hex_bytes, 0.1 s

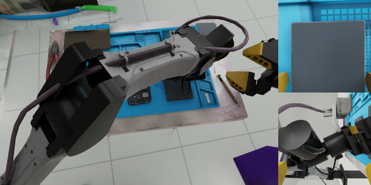R 240 416 252, -94 0 34, 0 100 -2, 93. L 108 539 305, -5 91 42, 100 1 9, 89. Camera 556, -1 92 40, 100 1 0

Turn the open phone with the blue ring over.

8008008008008008000008008008008008008000DE
